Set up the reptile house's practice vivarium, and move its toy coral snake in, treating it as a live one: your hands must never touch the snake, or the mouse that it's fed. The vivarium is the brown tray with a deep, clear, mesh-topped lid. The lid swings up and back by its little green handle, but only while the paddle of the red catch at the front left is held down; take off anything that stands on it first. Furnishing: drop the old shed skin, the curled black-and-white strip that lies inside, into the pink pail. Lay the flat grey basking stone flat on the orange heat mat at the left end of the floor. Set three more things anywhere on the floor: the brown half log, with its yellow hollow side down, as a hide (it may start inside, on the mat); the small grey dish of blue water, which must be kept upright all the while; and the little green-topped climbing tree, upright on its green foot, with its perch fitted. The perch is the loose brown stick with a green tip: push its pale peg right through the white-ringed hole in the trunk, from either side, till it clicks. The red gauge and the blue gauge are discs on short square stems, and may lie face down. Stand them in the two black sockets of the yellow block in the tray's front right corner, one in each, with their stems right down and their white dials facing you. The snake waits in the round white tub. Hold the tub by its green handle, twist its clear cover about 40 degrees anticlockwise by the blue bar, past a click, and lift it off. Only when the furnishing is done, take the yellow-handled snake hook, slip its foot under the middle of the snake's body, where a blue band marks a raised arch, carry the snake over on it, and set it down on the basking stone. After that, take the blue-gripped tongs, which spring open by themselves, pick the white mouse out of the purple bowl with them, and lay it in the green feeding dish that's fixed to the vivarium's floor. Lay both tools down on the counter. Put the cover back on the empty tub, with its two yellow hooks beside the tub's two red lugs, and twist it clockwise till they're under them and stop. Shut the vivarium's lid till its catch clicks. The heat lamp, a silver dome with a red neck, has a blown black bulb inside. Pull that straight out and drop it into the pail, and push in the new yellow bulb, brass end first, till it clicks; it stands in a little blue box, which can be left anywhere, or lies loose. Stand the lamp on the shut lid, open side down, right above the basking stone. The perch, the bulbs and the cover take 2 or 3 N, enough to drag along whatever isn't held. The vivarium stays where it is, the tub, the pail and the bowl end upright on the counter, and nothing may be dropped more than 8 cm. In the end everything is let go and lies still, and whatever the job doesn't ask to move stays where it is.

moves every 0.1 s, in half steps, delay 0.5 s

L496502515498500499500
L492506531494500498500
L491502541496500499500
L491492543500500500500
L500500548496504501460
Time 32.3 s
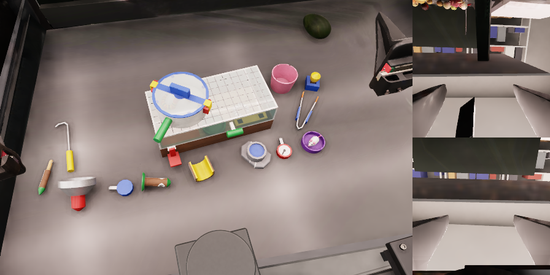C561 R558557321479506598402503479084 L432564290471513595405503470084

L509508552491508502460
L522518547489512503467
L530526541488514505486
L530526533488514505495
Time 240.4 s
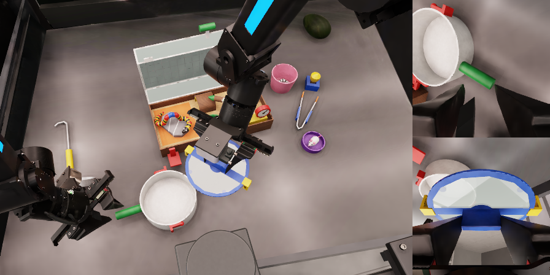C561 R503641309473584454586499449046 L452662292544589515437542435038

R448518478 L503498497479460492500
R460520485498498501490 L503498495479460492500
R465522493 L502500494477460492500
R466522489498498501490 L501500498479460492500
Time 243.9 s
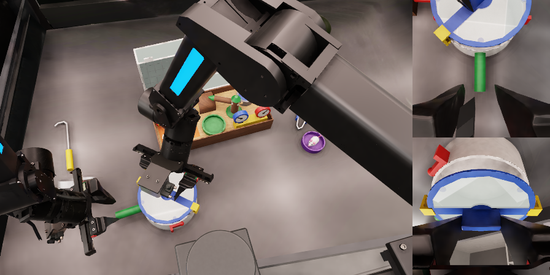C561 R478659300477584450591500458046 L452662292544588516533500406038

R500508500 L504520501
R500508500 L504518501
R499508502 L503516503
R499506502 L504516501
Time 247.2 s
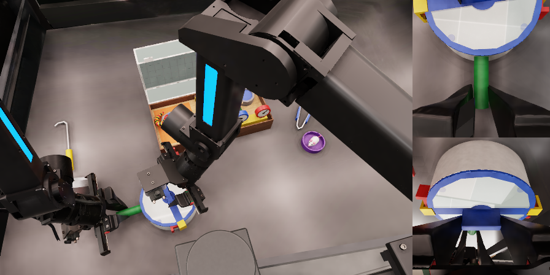C561 R477664301450583475545499410046 L456672294544588516533501405017

R500500508501498496490
R500500508501498496520
R500500506501500498520
R501502504502502499517
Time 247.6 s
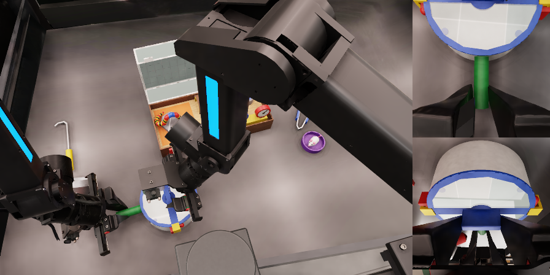C561 R477664301446583484529500404046 L456672294544588516532501405017

R500500506
R498500506
R499500504
R501500504
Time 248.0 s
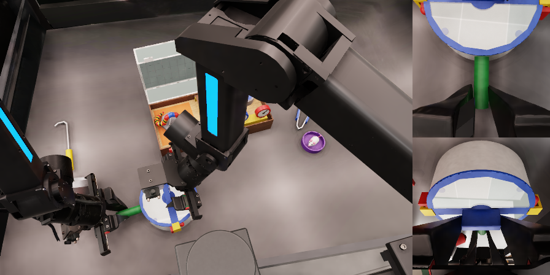C561 R477664301448583482530498405055 L456672294544588516533500406017

R505488505 L498500501502502501522
R507476504 L498500501502502501522
R511458507 L498486501501500498518
R514448510 L506470502502502492500
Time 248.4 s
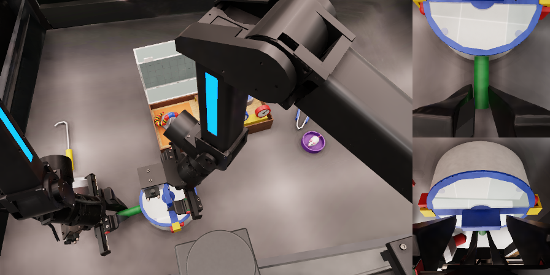C561 R477664301448583482530498404064 L456672294544588516533500406017

R536456522505500495492 L501460502504502493500
R551466534509500490492 L499456504504502493500
R561474541510502486495 L499454502504502493500
R563478544510500484500 L495446505504490493511
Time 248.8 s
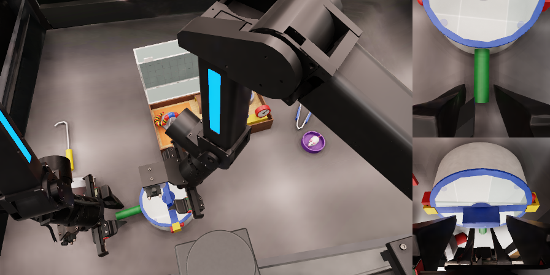C561 R478661301448584483528498404064 L454673293541590515533500406036

R563480544510500484500 L492440506505480491511
R563482542510500484500 L489436511505474489507
R565488542510500484500 L486444515505472489500
R565490542510500484500 L483450516505470489500
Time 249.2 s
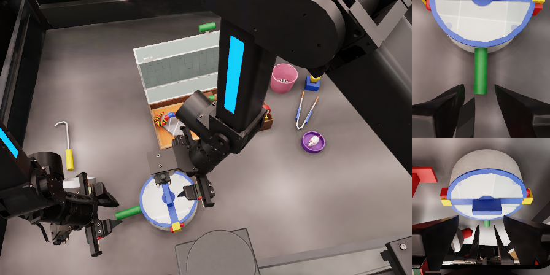C561 R484654305450585486527500404058 L452668292541590515533500406037

R567492543510502484500 L484456514505470491500
R565494544510500484500 L486468515506472491500
R567498545510500484500 L490478514507472489500
R565500542510500484500 L493484512507472489500
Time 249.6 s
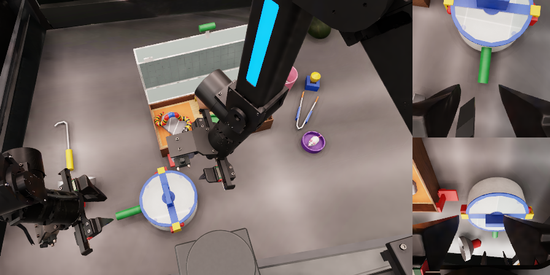C561 R497650315459591493526504403057 L449657292541589520544500410048

R565498544512500485500 L490484516509472490500
R565498544510500484500 L487486517508470492500
R565498544510500484500 L487486517508470492500
R565498544510500484500 L487488517506472491500
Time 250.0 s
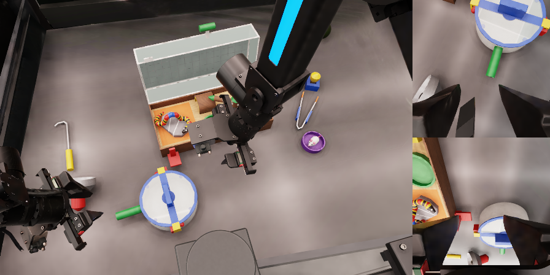C561 R509649323467595500524508403057 L444651293538588528560500420048

R564496546510500484500 L486492515506472491500
R562496546510502484500 L486494513506472491500
R562500546510502484500 L487496511506472491500
R564504546511500482500 L486496513506472491500
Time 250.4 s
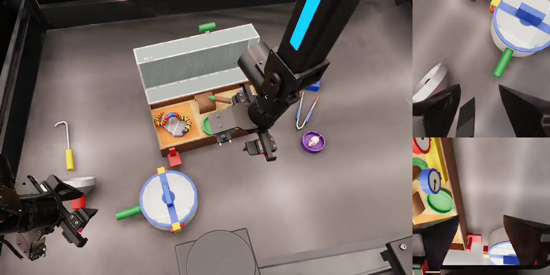C561 R521649331477597507523512404057 L441650294534587536574499433048

R565508544511500482500 L486496513506472491500
R563516542510500484500 L486500513506472491500
R561524541510500486500 L486504513506472491500
R559528541508500486500 L486504513508472494500
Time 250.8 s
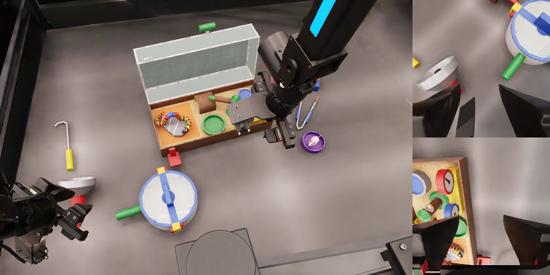C561 R532649339485598513523516404057 L438650295529586543584498446048

R558532540508500486500 L482516514508472494500
R556536540510500486500 L479526515508472492500
R551536534507500488500 L480528513506474491500
R533524523505500491500 L488514513506482493500
